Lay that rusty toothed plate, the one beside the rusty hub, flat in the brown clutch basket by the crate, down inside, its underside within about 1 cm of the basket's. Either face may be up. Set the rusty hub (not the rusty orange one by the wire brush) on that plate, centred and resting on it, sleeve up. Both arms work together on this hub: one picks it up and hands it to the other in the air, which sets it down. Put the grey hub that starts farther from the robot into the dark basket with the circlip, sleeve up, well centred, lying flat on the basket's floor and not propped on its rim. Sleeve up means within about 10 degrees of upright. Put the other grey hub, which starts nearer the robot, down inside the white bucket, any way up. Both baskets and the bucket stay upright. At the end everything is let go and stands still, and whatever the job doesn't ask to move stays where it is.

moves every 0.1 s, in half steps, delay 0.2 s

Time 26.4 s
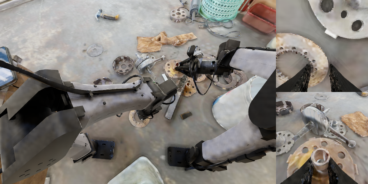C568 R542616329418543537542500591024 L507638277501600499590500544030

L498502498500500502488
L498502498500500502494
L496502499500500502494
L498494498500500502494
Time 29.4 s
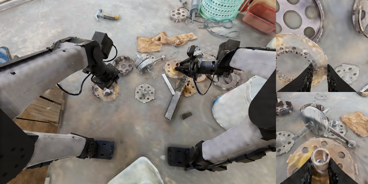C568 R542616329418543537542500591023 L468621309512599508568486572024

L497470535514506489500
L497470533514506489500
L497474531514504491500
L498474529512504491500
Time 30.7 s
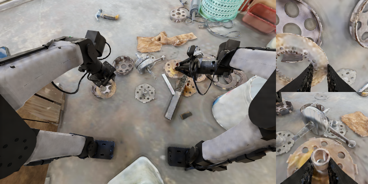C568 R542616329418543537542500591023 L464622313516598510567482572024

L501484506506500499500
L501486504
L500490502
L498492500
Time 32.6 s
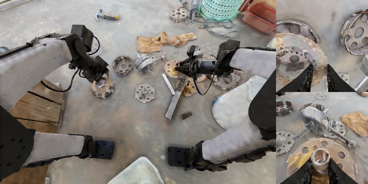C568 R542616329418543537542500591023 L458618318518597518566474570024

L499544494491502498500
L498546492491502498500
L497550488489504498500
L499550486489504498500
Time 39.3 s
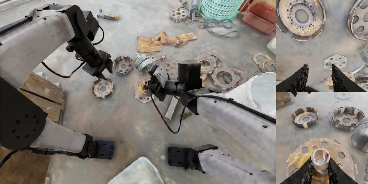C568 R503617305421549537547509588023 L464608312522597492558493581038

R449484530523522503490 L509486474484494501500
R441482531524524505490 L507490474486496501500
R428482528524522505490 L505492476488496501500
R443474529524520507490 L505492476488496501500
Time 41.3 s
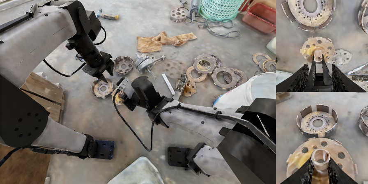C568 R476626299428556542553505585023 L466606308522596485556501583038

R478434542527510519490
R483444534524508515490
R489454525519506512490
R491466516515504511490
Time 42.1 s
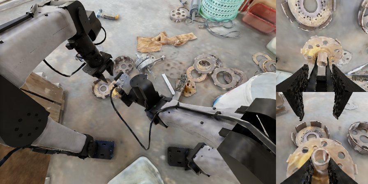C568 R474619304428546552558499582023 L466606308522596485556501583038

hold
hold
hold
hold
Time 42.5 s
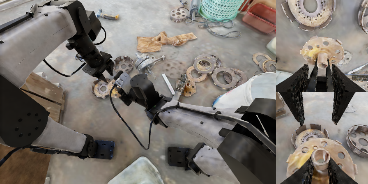C568 R473618305427544552558499582023 L466606308522596485556501583038

L502504498
L505508497
L514516491
L523522491
L521516495
L518510500506498499500
L517508502508496498500
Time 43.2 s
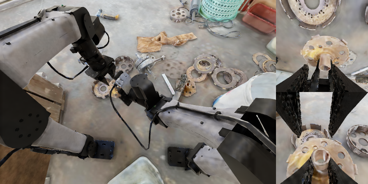C568 R473618305427544552558499582023 L468609305521596481557504582038

L516508499506496499500
L518506498508496498500
L513498503508496498500
L511498504508496498500
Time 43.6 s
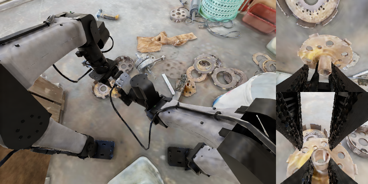C568 R473618305427544552558499582023 L470612304520596481557504582038

L511500504507496496500
L513502501507496496500
L511500502507498496500
L511496502508498498500
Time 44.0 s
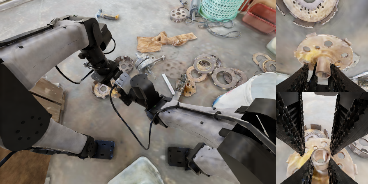C568 R473618304427544552558499582023 L471614304520596481557504582038

L509494502508498498500
L509494502505498497500
L506492501505498497500
L506492501505498497500
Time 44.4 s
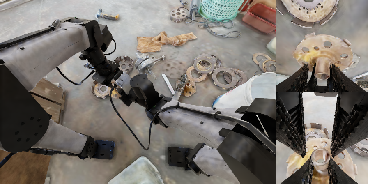C568 R473618304427545552558499582023 L471615304521596482556503583038

L506492501505498497500
L506492501
L504494501
L502496502
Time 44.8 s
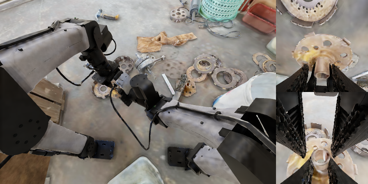C568 R473618304427545552557499582023 L472614304521596483556502583038

hold
hold
hold
L498502502
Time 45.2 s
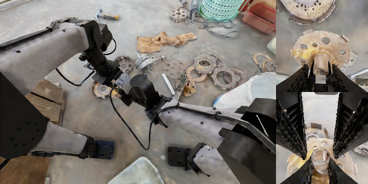C568 R473618304427545552557499582023 L472614304522596484556501583038

hold
L498502500500500502493
L498502500500500502493
L498502500500500502495
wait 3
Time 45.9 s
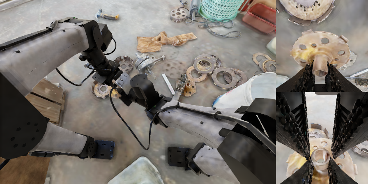C568 R473618304427545552557499582023 L472614304522596485555500583032

L500502498498502500468
L500502500500502500468
L500502498498502500478
L500502498498502500478
L500502498498502500478
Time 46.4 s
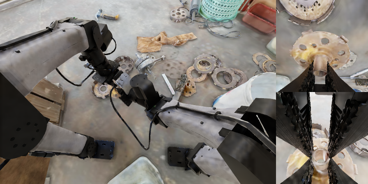C568 R473618304427545552557499582023 L472614304522596485555500583023

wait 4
R500498500500500500520
R500498500500500500520
R500500500500500500517
R503514497
R507534492490500492500
R508534492490500490500
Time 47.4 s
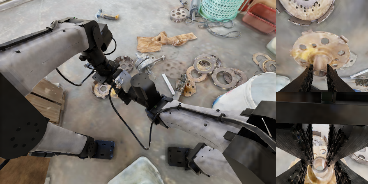C568 R472613305425539554557498582042 L472614304522596485555500583023

R515530486490500490500
R525526482490502492500
R547514471488506490500
R565504459486510491500
R586502461477520487500 L491494496502500502490
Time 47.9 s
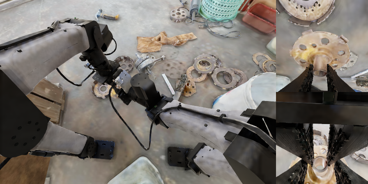C568 R473614305425540553557498582042 L472614304522596484556501583023

R596510469470530484500 L482492494503500503490
R601528492461540480500 L457484483508504510490
R600542509454546475500 L432478472512506518490
R593544531451550474500 L411470466517508521490
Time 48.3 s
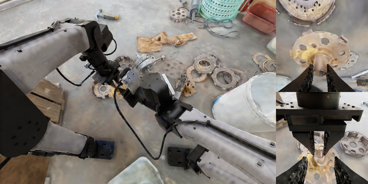C568 R481604300428540557562500579042 L472614304521596484557501582023

R582526546454550477500 L399464467520508524490
R565524533465540481500 L419470475514506519490
R565532535463540481500 L432486478510506518490
R570540538456542479500 L438498481510506516490
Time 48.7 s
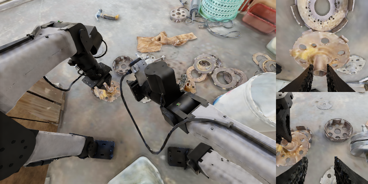C568 R491602307443552563576507564042 L461612300514598489559500581023

R575532555456548479500 L448502485509506512490
R576522559456550479500 L458500497510504510490
R572530556456550479500 L473494508512502508490
R571538554452550478500 L480492511511500506490
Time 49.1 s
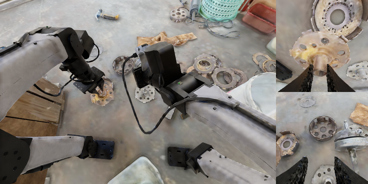C568 R498600316457563565587510548042 L454613296509599488561504579023

R569544555452550478500 L482492510511498506490
R569546553452552478500 L484492510511498506490
R567546553452550478500 L484492512511498506490
R566546551452550478500 L484490512511498506490
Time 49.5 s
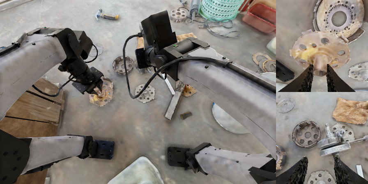C568 R503597330473573562595512527042 L453613296509599488562504578023

R564550551456544479500 L486492511511498506490
R559558546459536480500 L490492508509498504490
R553560527463528481500 L495496507507500503490
R545568527466520483500 L499500504
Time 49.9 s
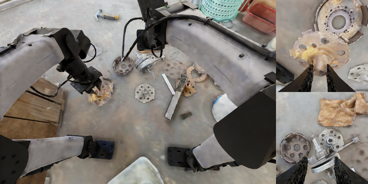C568 R507597345487582556599510507042 L452612296507599491562503578023

R539572530466516485500
R535570531470512486500
R530590524466510487500
R525600513463508488500
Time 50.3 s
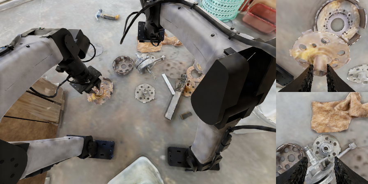C568 R509600356493586551600508499042 L451612297506600493562502579023

R521590502465506489500
R521594483463504490500
R522590469461504492500
R518584469464504494500
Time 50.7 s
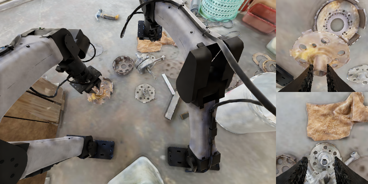C568 R509608364496589546600506497042 L451612297506600493562502579023

R518578469466504493500
R519576465466504493500
R520572461468504493500
R522568460468506493500
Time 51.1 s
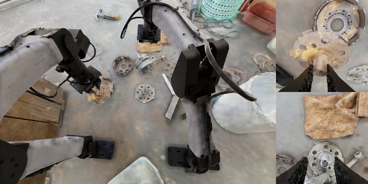C568 R509614365496592540600506497042 L451612297506600493562502579023

R523566462470506492500
R521566465470506492500
R523568462470506492500
R523566462470506492500
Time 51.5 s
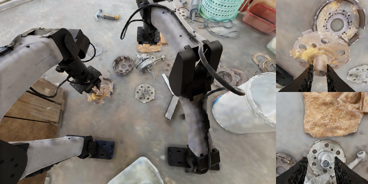C568 R508617364495593536600506497042 L451612297506600493562502579023

R524560462472506492500
R525554464474506493500
R525548464476506493500
R525548466476506493500
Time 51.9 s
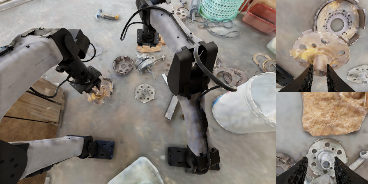C568 R508619364495594533600506497042 L451612297506600493562502579023

R525548466476506493500
R525548466476506491500
R522542469478506493500
R515530474484504493500
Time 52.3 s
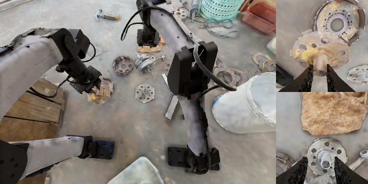C568 R509620363496595531600506497042 L451612297506600493562502579023

R508512482491502496500
R504500491
R503498495
hold
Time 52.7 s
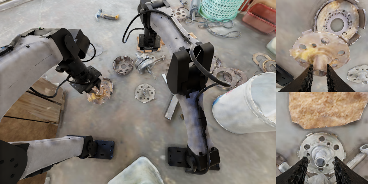C568 R511625360498597524600503494042 L451612297506600493562502579023

hold
hold
hold
R498500498 L497500515503500503490
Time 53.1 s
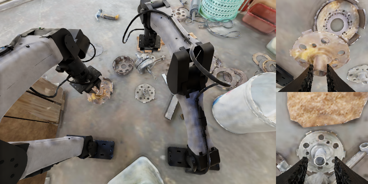C568 R511625360499597523600503494042 L451612297506600493562502579023

R497500497498500500500 L495500532508500508490
R497506495 L491502551514500515490
R495508495496500501500 L489504564516500519490
R493508495 L492504559514500517490
R493516495494500501500 L491506561514498515490
R493520495494500501500 L490506557511498514490
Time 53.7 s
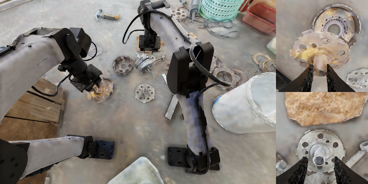C568 R511626359499598522600502494042 L451612300501600498563501578023

R493522495494500501500 L492506555511498514490
R492524493492500502495 L493508553511498512490
R492526493492498502495 L494510548511498512490
R492526493492498502500 L495508544508496510490
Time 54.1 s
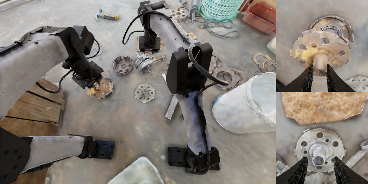C568 R511627358499598520600502493041 L450614305496600501563502577023

R492524493492498502500 L496512540508496508490
R493520495492498502500 L497514535508498507490
R493518497495498503500 L497510531506498507490
R495518495 L498510527503498505490
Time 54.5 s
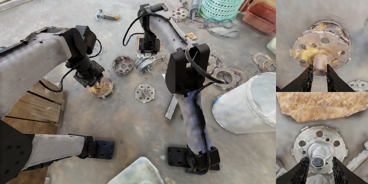C568 R511630357499599517600502493038 L449615307493600504563501578023

R497516495 L496510521501498506490
R497514497 L498510521501498506490
R495504503 L498508521503498505490
R495504503 L496508521503498505490
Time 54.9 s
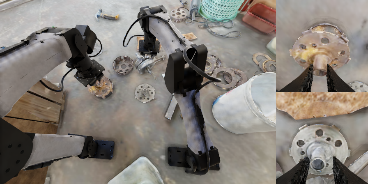C568 R511632356499599514600502493038 L449615308493600505563500578023

R495504503 L498506519
R495504503 L497500515
R497502503 L498496511
R497502503 L500494508
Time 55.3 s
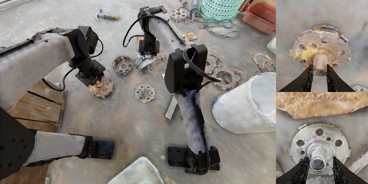C568 R511632356499599514600502493038 L449617310491599505563502578023

R497500505 L501496504
R497496507
R497496507
R499496504
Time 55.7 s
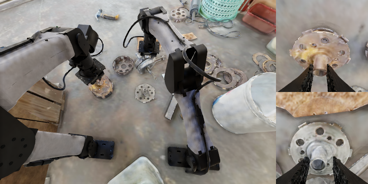C568 R510633356499599513600502493038 L449616311490599506562501578023

R499496504
R498496502
hold
hold
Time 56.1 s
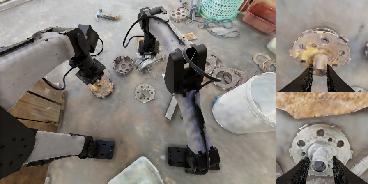C568 R510633356498599514600503494038 L449616311490599506562501578023

hold
R500498500500500498493 L500504500
R498498500500500498493 L500510500500500502490
R498496500500500500490 L500516500
R500500500498500498494 L500522498
R499504496498500498487 L499528494
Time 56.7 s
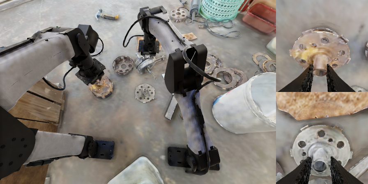C568 R510632357498599515600503494029 L449616311490599507562501578023

R501508496496500499489 L498534490
R502512491495500497477 L499536486
R502512491495500497477 L501536485
R502512491496500499477 L501534485
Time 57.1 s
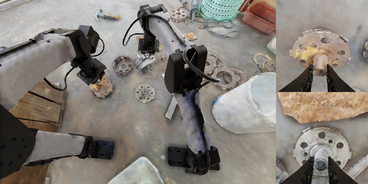C568 R510631358497599516600504494024 L449618312490599508562500578023

R502512491 L501532485
R500512492 L501530484
R500512492 L502528483
R502512491 L504528481
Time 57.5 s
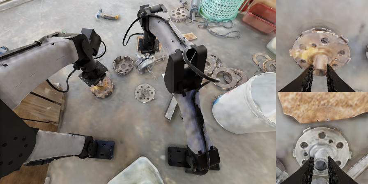C568 R510631358497599516600504494024 L450620312490599508563500578023

R503512493 L504528481
R503512493 L502526481
R502510491 L500526480
R502510491 L500526480
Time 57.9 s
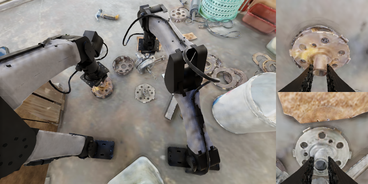C568 R510631358497599516600504494024 L451621311490599508563500578023

R503510493 L500526480
R503512493 L500526480
R503510493 L500526480
R502510491 L502524481
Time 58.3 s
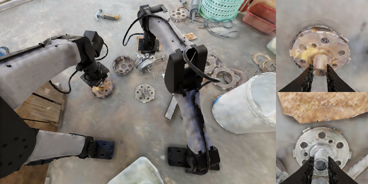C568 R510631358497599516600504494024 L451621311490599509562500578023

R502510491 L503520485
R503510493 L503506495
R503510493
R503510493
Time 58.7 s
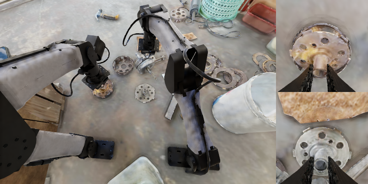C568 R510631358497599517600504494024 L451624309489599507562501578023

R502510491
R502510491
R503510493
R503510493
R504502501498500498507 L500504498500500498507
R508494508500500500500 L498508500
R514494509 L496510501
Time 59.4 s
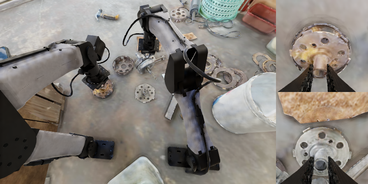C568 R510631358497599517600504494024 L451624309489599507562501578023

R519494512 L495512505
R525494513 L491514506
R532494514 L492514508
R532494514 L491512506
